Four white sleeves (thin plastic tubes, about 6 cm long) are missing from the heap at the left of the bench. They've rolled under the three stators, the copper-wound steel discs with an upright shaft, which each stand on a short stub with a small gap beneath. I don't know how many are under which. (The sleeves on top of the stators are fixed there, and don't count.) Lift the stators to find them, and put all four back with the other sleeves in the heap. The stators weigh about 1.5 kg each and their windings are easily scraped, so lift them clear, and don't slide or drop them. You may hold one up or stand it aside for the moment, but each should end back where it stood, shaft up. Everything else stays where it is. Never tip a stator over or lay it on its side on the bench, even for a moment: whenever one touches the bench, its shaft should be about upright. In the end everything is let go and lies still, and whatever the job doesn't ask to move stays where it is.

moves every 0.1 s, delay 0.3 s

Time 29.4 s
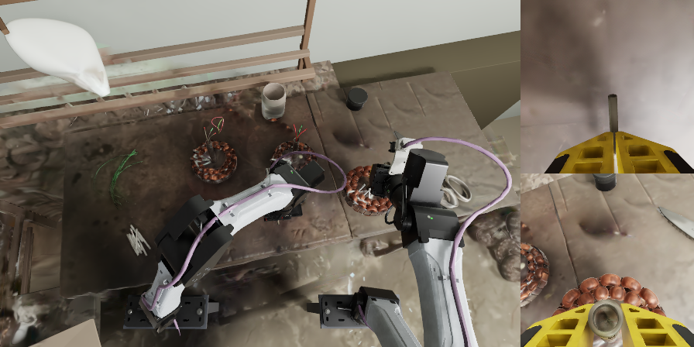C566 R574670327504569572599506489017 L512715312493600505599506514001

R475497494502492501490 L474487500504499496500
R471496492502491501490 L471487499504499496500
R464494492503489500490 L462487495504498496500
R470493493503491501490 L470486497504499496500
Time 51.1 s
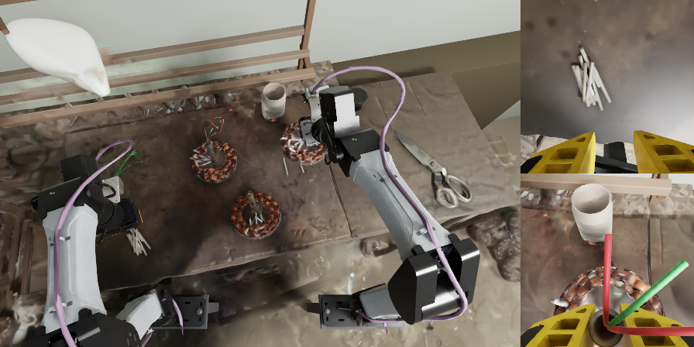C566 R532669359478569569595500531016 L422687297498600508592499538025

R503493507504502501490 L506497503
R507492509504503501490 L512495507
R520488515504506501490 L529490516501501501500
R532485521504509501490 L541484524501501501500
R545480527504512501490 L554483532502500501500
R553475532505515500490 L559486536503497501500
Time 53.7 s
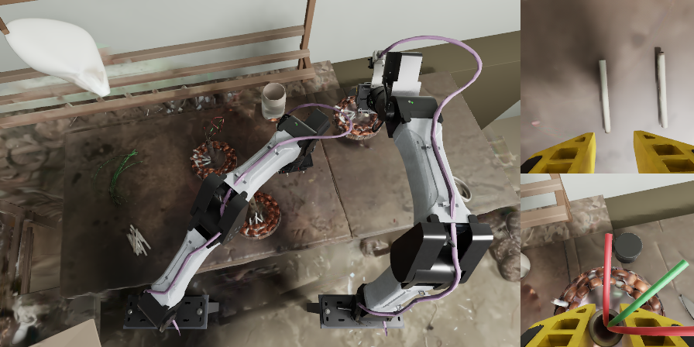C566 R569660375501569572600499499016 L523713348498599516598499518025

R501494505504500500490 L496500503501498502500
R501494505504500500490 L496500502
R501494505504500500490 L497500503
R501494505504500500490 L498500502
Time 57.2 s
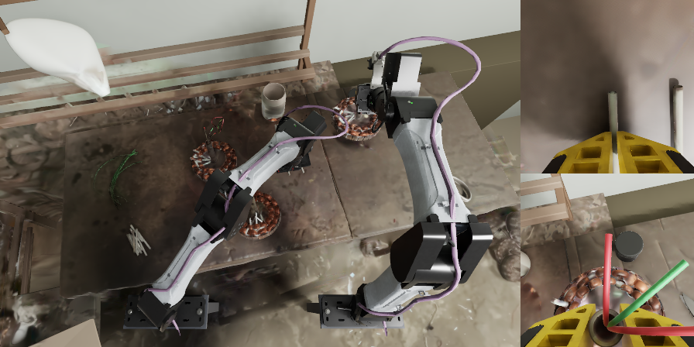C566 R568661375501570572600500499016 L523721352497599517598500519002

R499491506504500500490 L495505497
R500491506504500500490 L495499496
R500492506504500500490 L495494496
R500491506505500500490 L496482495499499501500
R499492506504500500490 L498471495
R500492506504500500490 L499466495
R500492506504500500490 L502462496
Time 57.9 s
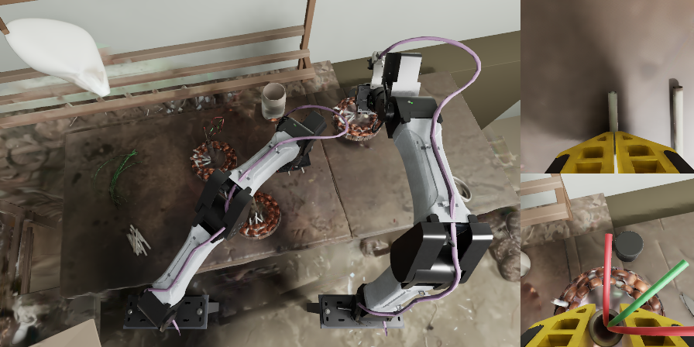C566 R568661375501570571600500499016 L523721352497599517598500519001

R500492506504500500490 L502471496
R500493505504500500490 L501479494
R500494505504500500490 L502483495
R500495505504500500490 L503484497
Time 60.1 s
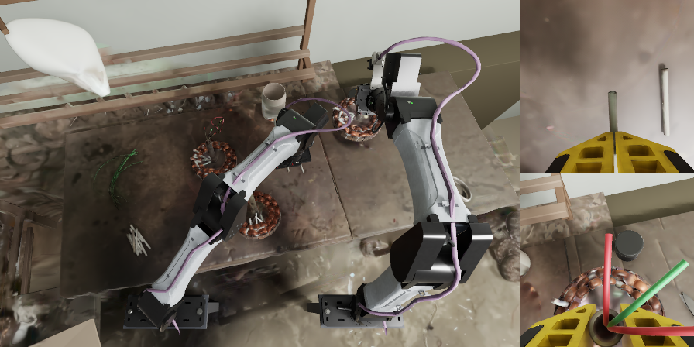C566 R568661374501570571600499500016 L521710351496598517598501520001

R500491507505500500490 L501502501
R500491507505500500490
R499491507505500500490
R499491507505500500490 L495498498
R500491507505500500490 L490494494
R500491507505500501490 L474483485500499500500
R500491507505500501490 L463463480502498498500
R500491507505500500490 L452442478505497496500
R499491507505500500490 L447433481507497494500
R500491507505500500490 L443438477506497495500
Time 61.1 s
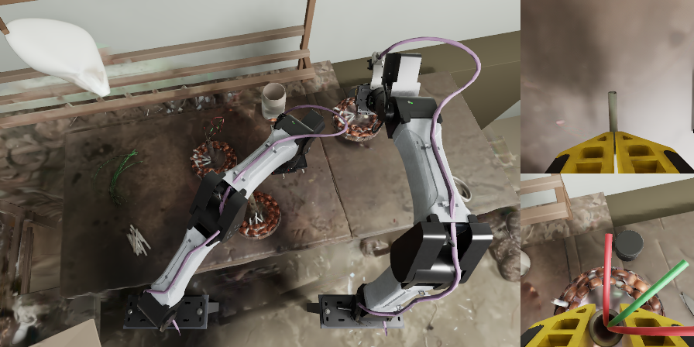C566 R568661374501570571600499500016 L516714346491599511598506520001

R500491507505500500490 L442448472504498497500
R500491507505500500490 L441458467502499498500
R500491507505500500490 L439462464501499499500
R500491507505500500490 L435471461500499499500
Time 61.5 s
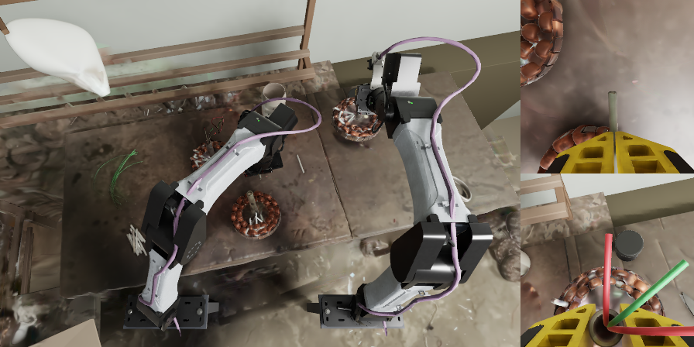C566 R568661374501570571600499500016 L498695338493599515597502526001

R500491507505500500490 L432479458500499499500
R500491507505500500490 L431495455499500499500
R500491507505500500490 L434506456499501498500
R500491507505500500490 L438520458499502498500
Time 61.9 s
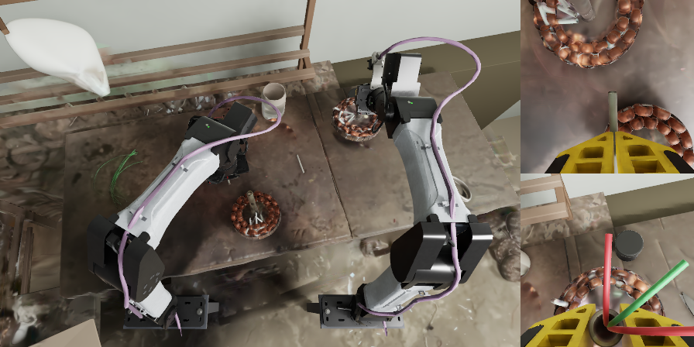C566 R568661374501570571600499500016 L477683329493598518595501531001

R499491507505500500490 L443528464501502497500
R499491507505500501490 L447535468502503497500
R500491507505500501490 L448537472503504497500
R500491507505500500490 L449537474505505497500
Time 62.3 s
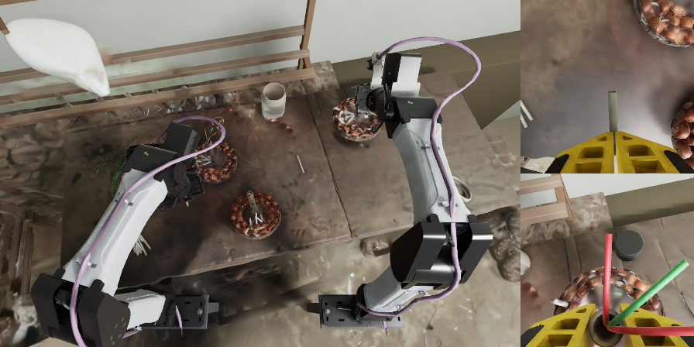C566 R568661374501570571600499500016 L452686314491599513593504537001

R499491507505500500490 L448537476506505498500
R499491507505500500490 L456535481507507498500
R500491507505500500490 L463533488507508499500
R500491507505500500490 L475530496507509499500
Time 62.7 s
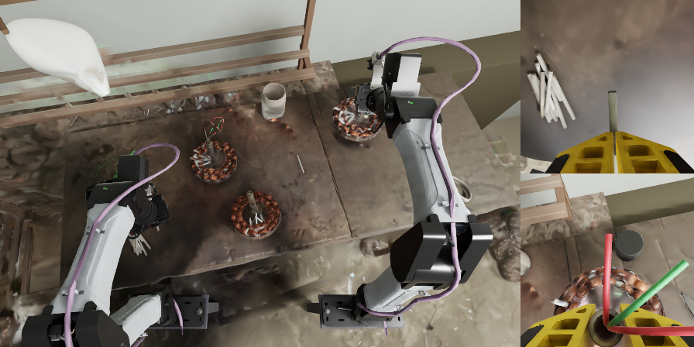C566 R568661374501570571600499500016 L431699301491599509590504543001

R500491507505500500490 L482528501507509499500
R500491507505500500490 L490526505507508499500
R500491507505500500490 L494523506506507499500
R500491507505500501490 L498514507506505500500
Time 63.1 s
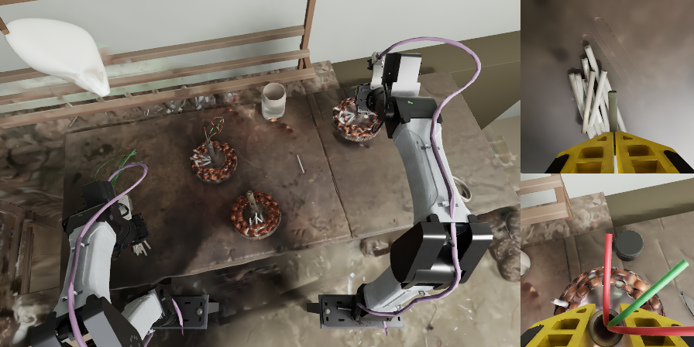C566 R568661374501570571600499500016 L418710294492599510590503544001

R500491507505500501490 L499507507506504499500
R500491507505500500490 L501503506505503499500
R499491507505500500490 L502502504504502498500
R500491507505500500490 L504503503504502498500
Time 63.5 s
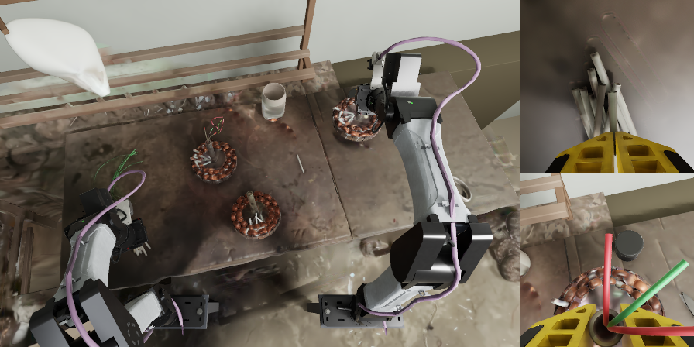C566 R568661374501570571600499500016 L416716293492599511592502540001

R500491507505500500490 L504503502503502498500
R500491507505500500490 L503502502503502498500
R500491507505500500490 L501500502
R500491507505500500490 L500499502
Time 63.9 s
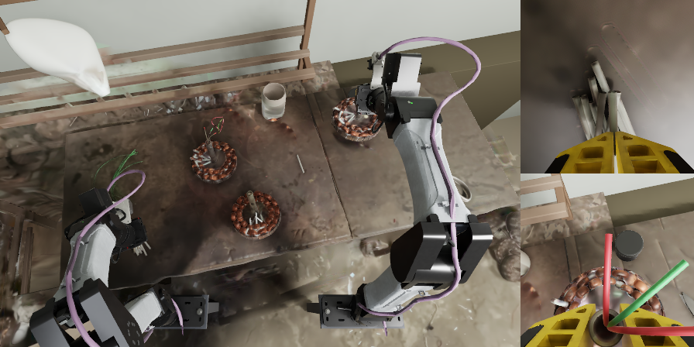C566 R568661374501570571600499500016 L416717294493599513592502539001

R500491507505500500490
R499491507505500500490
R499491507505500500490
R500491507505500500490
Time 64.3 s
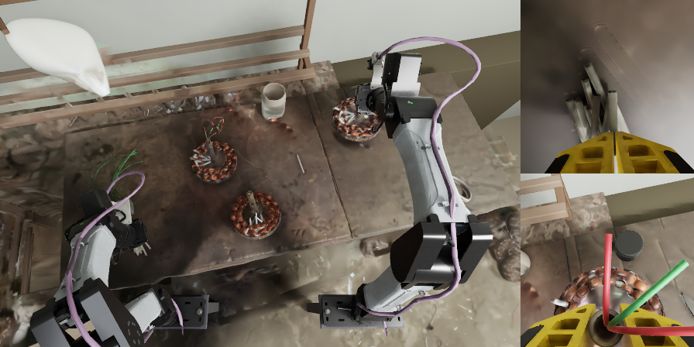C566 R568661374501570571600499500016 L416717295495599515593499538001

R500491507505500501490
R500491507505500501490
R499491507505500500490 L500500499499499500516
R499492507505500500490 L500500499499499500516
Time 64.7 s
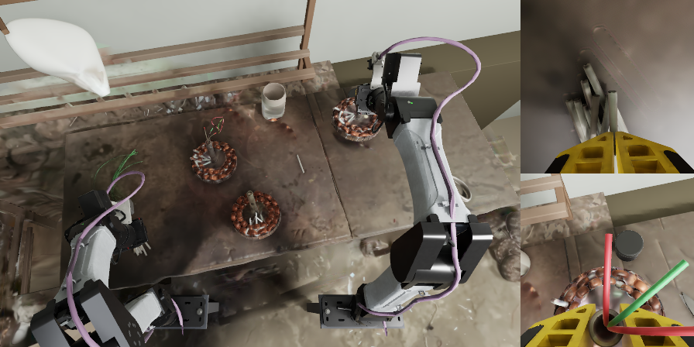C566 R568661374501570571600499500016 L416717295494599516593499538001

R500492507505500500490 L500500499499499500512
R500492507505500500490
R500492507505500500490
R500492507505500500490
R500492507505500500490 L501492500
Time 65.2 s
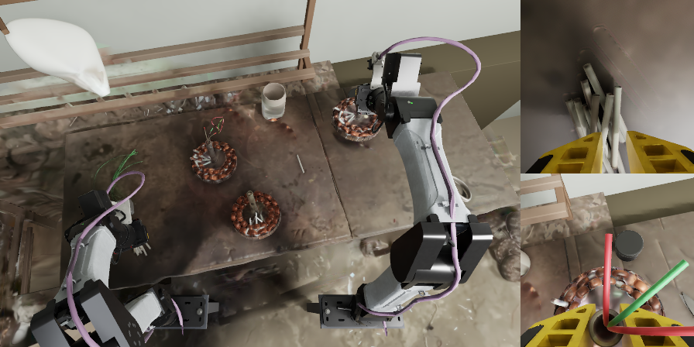C566 R568661374501570571600499500016 L416717295494599516593499538016

R500492507505500500490 L501485500
R500492507505500500490 L510469510501500501510
R500492507504500500490 L519455520503500502510
R500492507504500500490 L537453533504501502505
R499492507504500501490 L548458536503499501500
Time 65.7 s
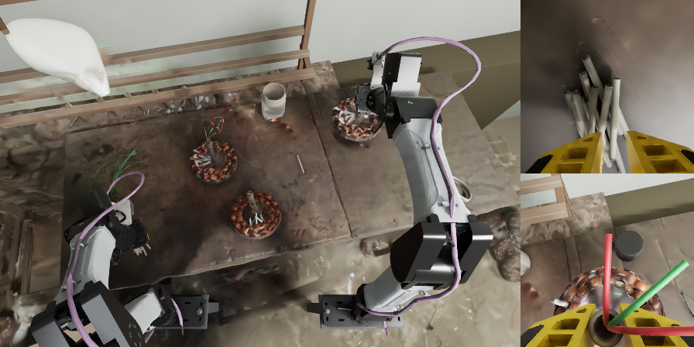C566 R568661374501570571600499500016 L417716294495599514592499538018

R500492507504500501490 L555465537502496501500
R500493506504500500490 L554468538501493501500
R500494506504500500490 L552469540502492502500
R499495506504500500490 L550469542503492503500
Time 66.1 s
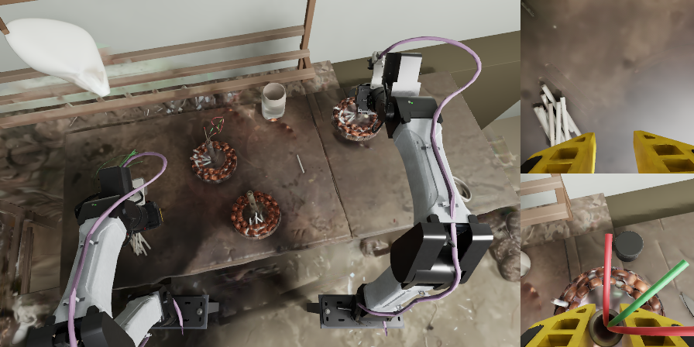C566 R568660374501570572600499500016 L431701306495597522596498530025

R500495506504500500490 L552472542504492503500
R500495506504500500490 L555476541504493503500
R500495506504500500490 L559486539504493504500
R500495506504500500490 L561493537504494504500
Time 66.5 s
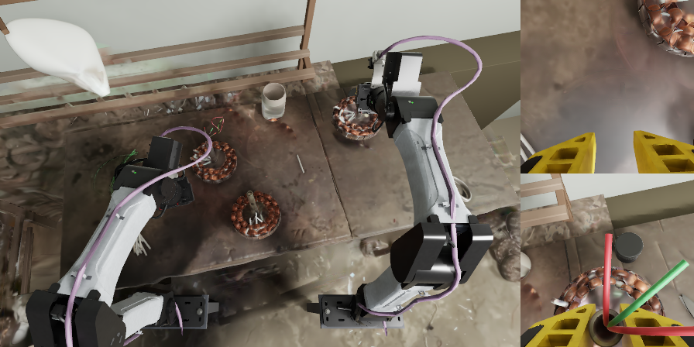C566 R568660375501570572600499500016 L451691319495597525596498528025

R500495506504500500490 L563504533505495504500
R500495506504500500490 L564510531506495504500
R499495506504500500490 L565518528506495504500
R500495506504500500490 L566523529507496504500
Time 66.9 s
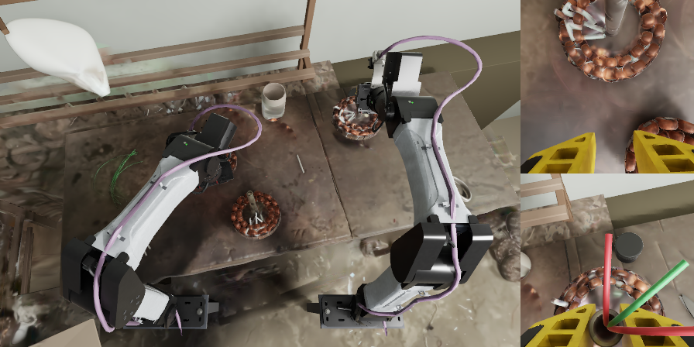C566 R568660375501570572600499500016 L474686331494596529596498528025

R500495506504500500490 L566527528508496504500
R500495506504500500490 L567528528509496503500
R499495506504500500490 L568528528509497503500
R499495506504500501490 L568528528509497503500
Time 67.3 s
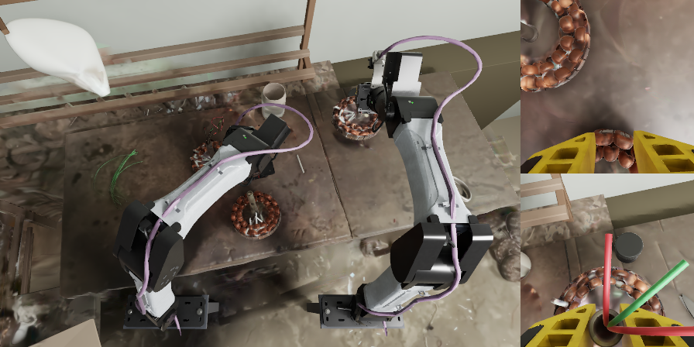C566 R568660375501570572600499500016 L497693338491595531596501527025

R500495506504500501490 L559531528508497503500
R500495506504500500490 L548535526506497504500
R500495506504500500490 L527532521503497505500
R500495506504500500490 L512526517502497505500
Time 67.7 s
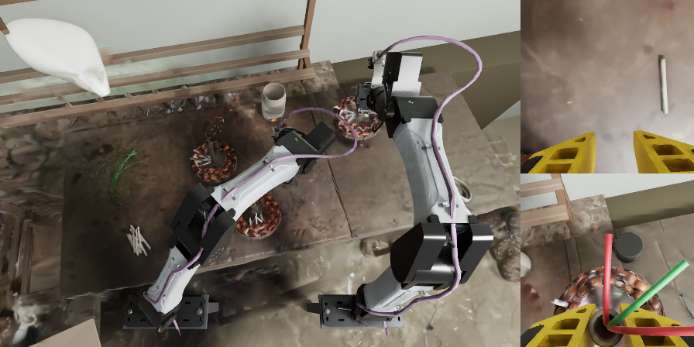C566 R568660375501570572600499500016 L523703345491592538597498526025

R500495506504500500490 L498516509501498505500
R500495506504500500490 L494507505501498505500
R500494506504500500490 L493504503501498504500
R500495506504500500490 L494504504501498504500
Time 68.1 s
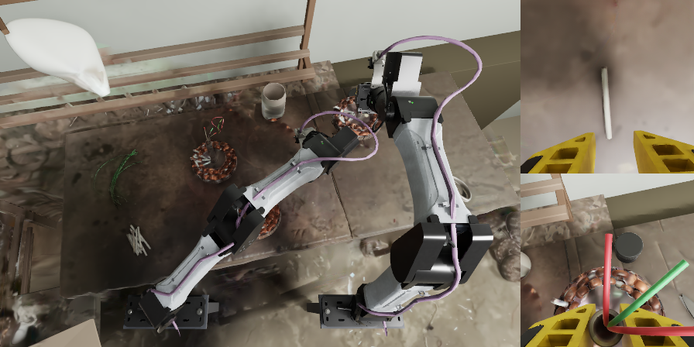C566 R568660375501570572600499500016 L535712351491591541596498526025

R499494506504500500490 L494506504501499504500
R499494506504500500490 L495506504501499503500
R500494506504500500490 L495507503501499503500
R500494506504500501490 L496506502
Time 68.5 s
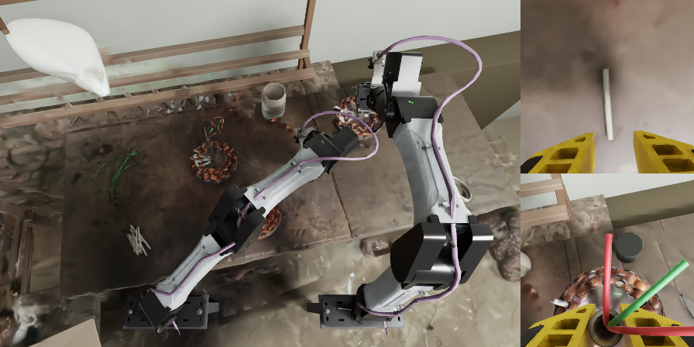C566 R568660375501570572600499500016 L535712351490591541596499527025

R500494506504500501490 L497505502
R499494506504500500490 L499503501
R500494506504500500490
R500494506504500500490
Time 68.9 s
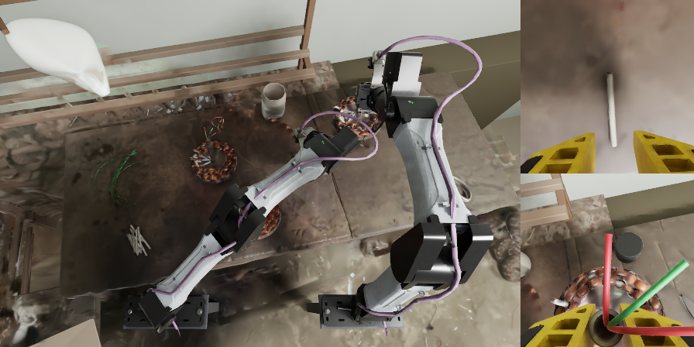C566 R568660375501570572600499500016 L534713351487590542596501528025

R500494506504500500490
R500494506504500500490
R500494506504500500490
R500493506504500500490
R500493506504500500490 L500502503
R500493506504500500490 L499505506
R500493506504500500490 L498510510
R499493506504500500490 L498513514500499500500
R500493506504500500490 L499513511
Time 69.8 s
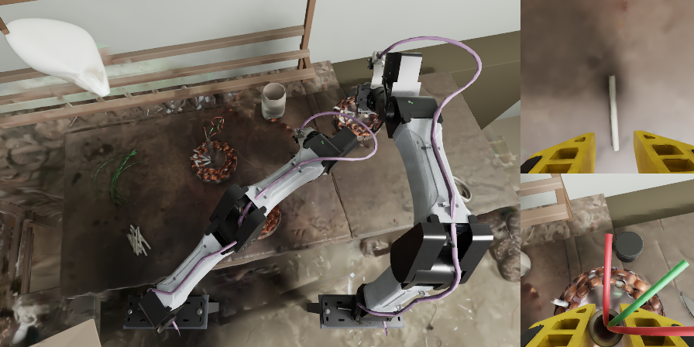C566 R568660375501570572600499500016 L533713352487590542596501528025

R500493506504500500490 L500512507
R500493506504500500490 L500510500499501500500
R499493506504500500490 L501510499
R499493506504500501490 L501507499499502500494
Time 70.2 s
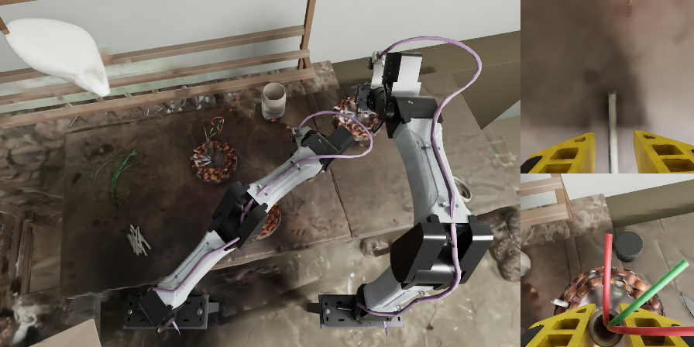C566 R568660375501570572600499500016 L533718355486590542595501530025

R500493506504500501490 L501505499499502500494
R500493506504500500490 L500505498
R500493506504500500490 L499505497498502501500
R500493506504500500490 L499505497498502501500
